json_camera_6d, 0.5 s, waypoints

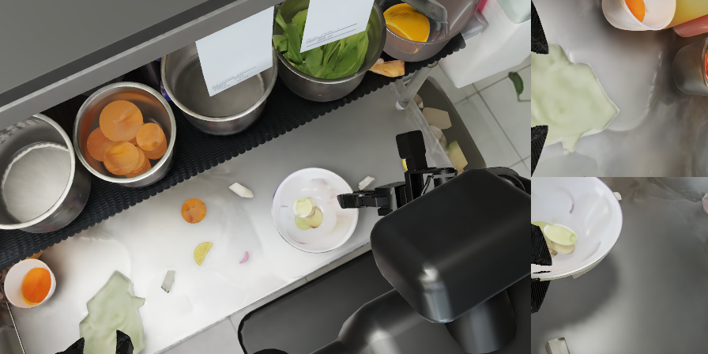R 163 46 1246, -65 4 76, 75 -16 64, 7. L -324 313 1164, -14 -44 89, 98 -20 5, 66. Camera 1273, 0 -24 -97
{"right": {"position": [0.163, 0.046, 1.246], "rotation": [-0.144, -0.987, -0.073, 0.749, -0.157, 0.643], "gripper": 0.007}, "left": {"position": [-0.324, 0.313, 1.164], "rotation": [-0.160, -0.875, -0.457, 0.978, -0.204, 0.049], "gripper": 0.066}}

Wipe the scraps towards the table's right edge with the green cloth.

{"right": {"position": [0.164, 0.044, 1.235], "rotation": [-0.136, -0.988, -0.073, 0.752, -0.151, 0.642], "gripper": 0.000}, "left": {"position": [-0.330, 0.318, 1.171], "rotation": [-0.162, -0.880, -0.447, 0.978, -0.204, 0.046], "gripper": 0.066}}
